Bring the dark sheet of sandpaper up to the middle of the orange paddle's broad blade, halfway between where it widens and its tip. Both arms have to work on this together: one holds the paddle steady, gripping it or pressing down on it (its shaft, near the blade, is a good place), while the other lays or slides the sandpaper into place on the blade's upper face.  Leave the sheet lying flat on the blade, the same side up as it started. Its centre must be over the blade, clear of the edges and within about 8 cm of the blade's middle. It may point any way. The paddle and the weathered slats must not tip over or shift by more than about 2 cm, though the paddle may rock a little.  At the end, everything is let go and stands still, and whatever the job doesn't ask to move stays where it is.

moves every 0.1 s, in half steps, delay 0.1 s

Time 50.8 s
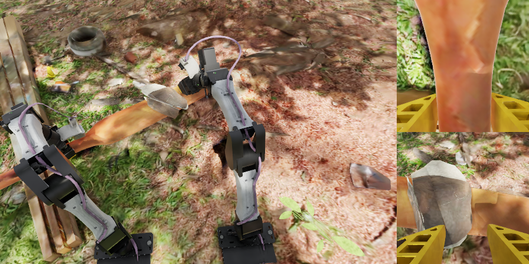C554 R480662430446563556572502569043 L375689369508597521561512421047

R504496489
R500498494
R500502496
R501504498
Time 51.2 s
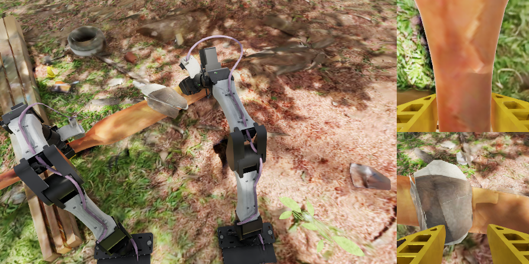C554 R481661429445563555572502569043 L375689369508597521561512421047

R499504497
R501504498
R501504498
R499504497
R501504498
hold
R501504498
R482506497497496501495
R463510496497492501495
R435518495497488501484
R411524497499486502487
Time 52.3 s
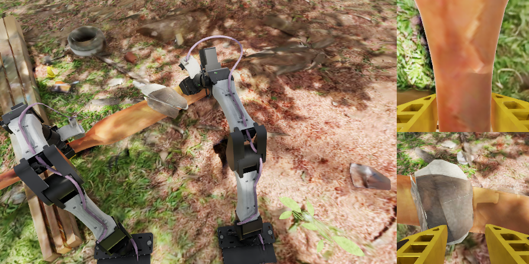C554 R479661428444563555571502570033 L375689369508597521561512421047

R420526500499488502493
R417540508497488501487
R420544517497492501487
R427540520499494502493
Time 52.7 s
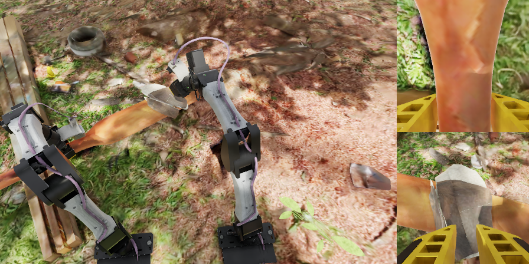C554 R468662425440562550565502576017 L375689369508597521561512421047

R416542516499492502493
R417542514499494502493
R422538518501496503500
R433540516500498500500
